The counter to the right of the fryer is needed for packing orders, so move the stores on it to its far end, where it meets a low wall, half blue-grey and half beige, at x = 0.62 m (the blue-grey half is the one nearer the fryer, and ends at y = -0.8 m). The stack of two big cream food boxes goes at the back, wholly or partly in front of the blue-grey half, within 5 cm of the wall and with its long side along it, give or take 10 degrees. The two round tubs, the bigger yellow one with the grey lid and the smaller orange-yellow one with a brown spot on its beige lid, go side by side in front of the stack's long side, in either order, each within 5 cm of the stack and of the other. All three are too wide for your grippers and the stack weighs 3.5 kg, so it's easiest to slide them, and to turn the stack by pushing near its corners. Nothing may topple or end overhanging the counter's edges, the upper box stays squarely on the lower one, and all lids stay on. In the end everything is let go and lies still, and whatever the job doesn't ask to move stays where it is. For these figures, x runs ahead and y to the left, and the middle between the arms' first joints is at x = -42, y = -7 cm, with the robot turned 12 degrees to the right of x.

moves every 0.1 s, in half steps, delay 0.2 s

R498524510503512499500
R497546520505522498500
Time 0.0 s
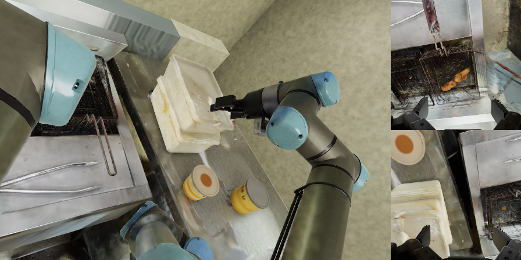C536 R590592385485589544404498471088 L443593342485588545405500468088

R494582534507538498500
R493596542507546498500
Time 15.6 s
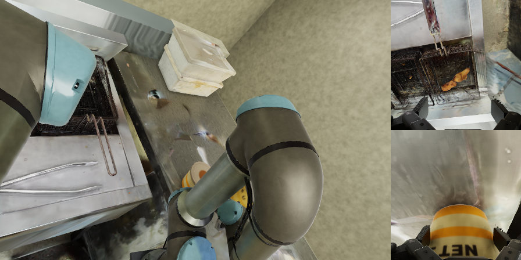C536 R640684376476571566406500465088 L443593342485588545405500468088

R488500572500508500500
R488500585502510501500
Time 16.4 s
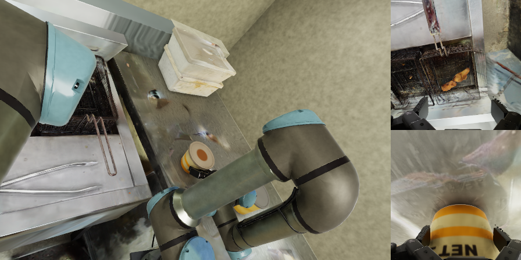C536 R636684406484571569403500477088 L443593342485588545405500468088

R490500592500508500500
R490500590500508500500
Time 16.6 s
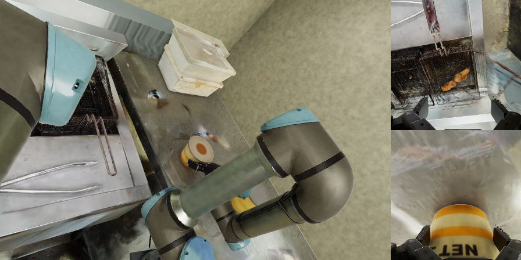C536 R635684412485571569402500479088 L443593342485588545405500468088

R490502592500508500500
R490502590500506500500
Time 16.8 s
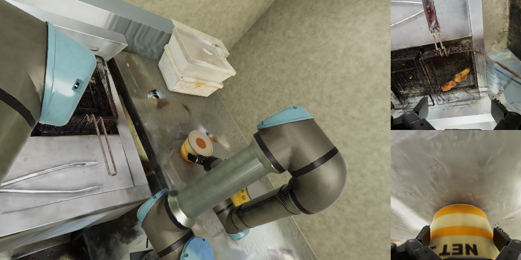C536 R634684421487571569402500482088 L443593342485588545405500468088

R490500592500506500500
R490500590
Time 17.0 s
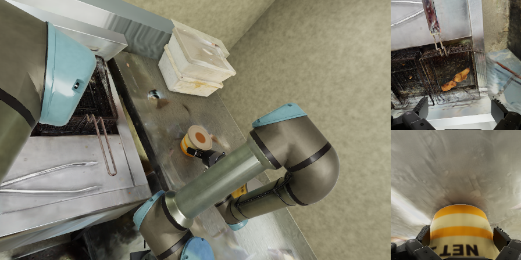C536 R633684431489571570401500485088 L443593342485588545405500468088

R491500593500506500500
R492502591
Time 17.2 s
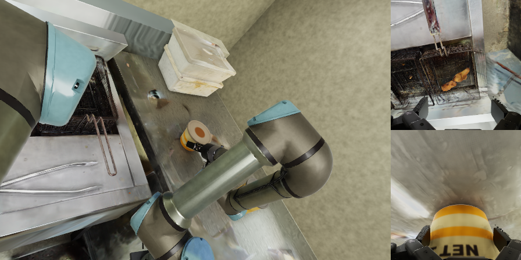C536 R632684440491571570401500486088 L443593342485588545405500468088

R492502591499504502500
R492502591499504502500
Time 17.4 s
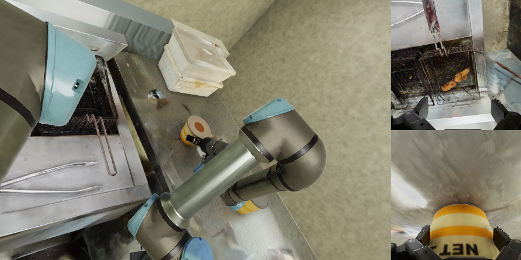C536 R632684446491571570401500487088 L443593342485588545405500468088

R492502591
R492502591
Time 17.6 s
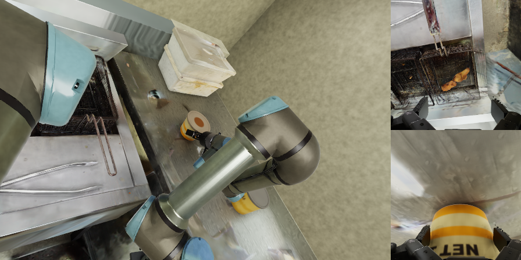C536 R631684454492571570401500489088 L443593342485588545405500468088

R492502591
R492502591
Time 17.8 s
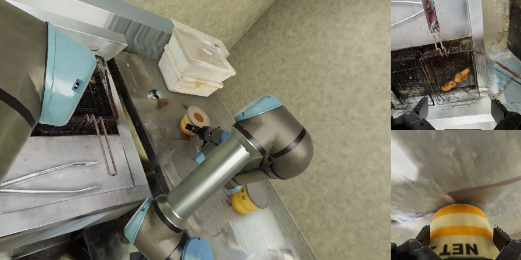C536 R631684465493571570401500490088 L443593342485588545405500468088

R492502591500502500500
R494502592
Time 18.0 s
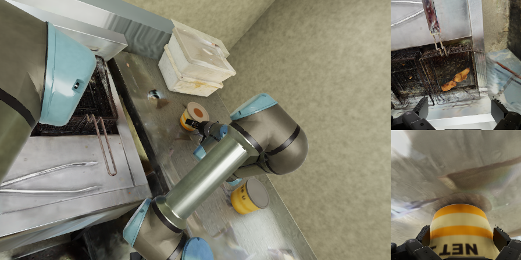C536 R630684471493571570401500490088 L443593342485588545405500468088

R494504592
R494504592
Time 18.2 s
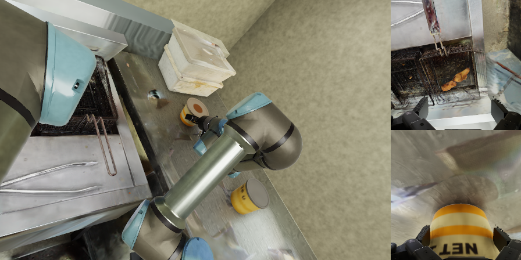C536 R629684479493571570400500490088 L443593342485588545405500468088

R494502592
R493502583
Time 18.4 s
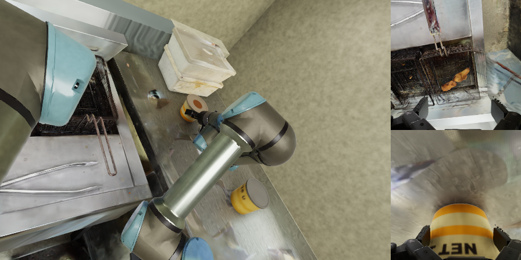C536 R629684488493571570400500491088 L443593342485588545405500468088

R495502573
R496504541
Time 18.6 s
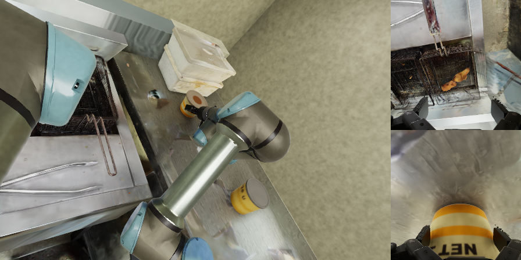C536 R629684496493571570400500491088 L443593342485588545405500468088

R498504516
R499504497
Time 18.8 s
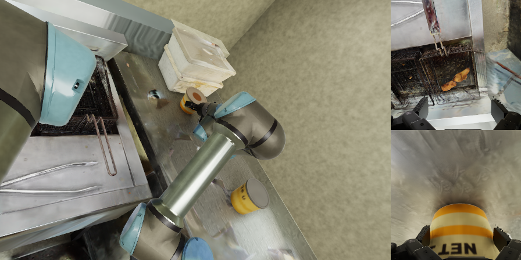C536 R628684502493571570400500491088 L443593342485588545405500468088

hold
hold
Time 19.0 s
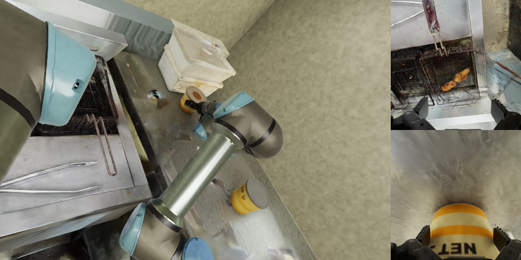C536 R628684503493571570400500491088 L443593342485588545405500468088

hold
hold
